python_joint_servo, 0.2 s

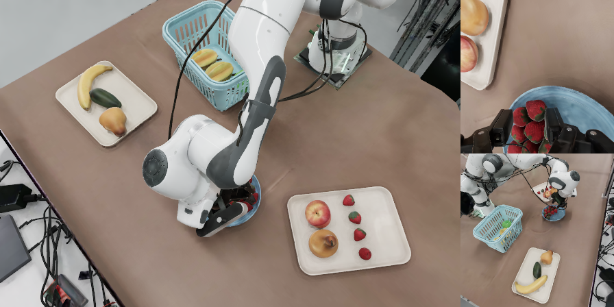R joints 6 49 7 -74 14 100 -64, 610 206 64, -41 26 -87, 84 -26 -48, 39. Camera 839 410 966, -31 -34 -89, -74 67 0
arm.servo_j([0.106, 0.860, 0.117, -1.284, 0.240, 1.752, -1.116])
arm.gripper.move(0.039)

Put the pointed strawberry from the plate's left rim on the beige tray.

arm.servo_j([0.124, 0.862, 0.108, -1.324, 0.220, 1.815, -1.116])
